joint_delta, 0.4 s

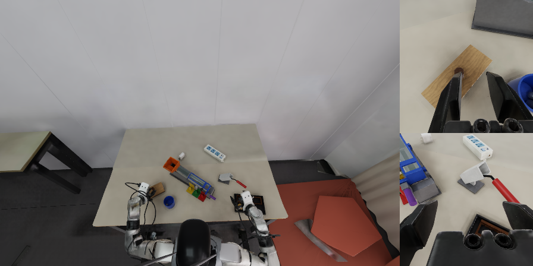R joints 9 -63 -22 -25 61 41 18, 290 -222 132, 79 38 -47, 43 -90 -1, 80. L joints -12 61 19 -1 -31 59 -44, 319 297 101, 71 -28 -65, -34 -94 3, 29. Camera -47 -39 1093, 65 4 -76, 3 -100 -3

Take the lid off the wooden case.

L523488517521513480515501
